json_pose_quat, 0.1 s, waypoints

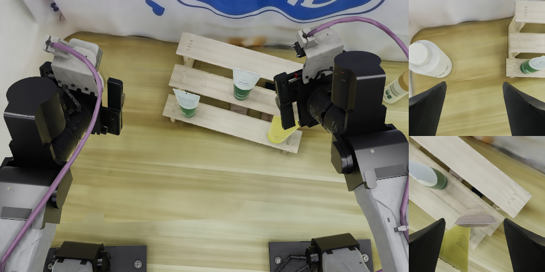R 301 -165 188, 68 26 -69, 35 -94 -2, 72. L 301 175 223, 80 -25 -54, -29 -96 1, 70. Camera 80 6 905, 20 -1 -98, -3 -100 0
{"right": {"position": [0.301, -0.165, 0.188], "rotation": [0.078, -0.905, -0.158, -0.388], "gripper": 0.072}, "left": {"position": [0.301, 0.175, 0.223], "rotation": [0.073, 0.869, -0.127, 0.472], "gripper": 0.070}}

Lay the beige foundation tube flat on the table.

{"right": {"position": [0.306, -0.164, 0.193], "rotation": [0.074, -0.904, -0.168, -0.387], "gripper": 0.071}, "left": {"position": [0.301, 0.175, 0.222], "rotation": [0.072, 0.869, -0.129, 0.472]}}
